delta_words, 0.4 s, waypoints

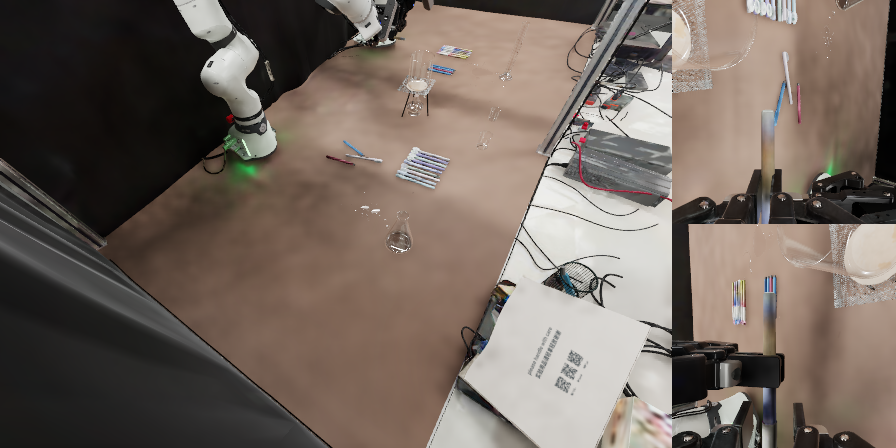R 135 533 1277, 41 66 63, -36 75 -55, 32. L 173 538 1269, -40 67 -63, -36 -75 -56, 10. Camera 840, -7 81 59, 100 8 0

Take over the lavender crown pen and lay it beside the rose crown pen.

R left 15 down 26 near 80 tipnear 9 cw 1 tipleft 13 open 1 L right 40 down 4 away 44 tipaway 2 tipright 1 close 10
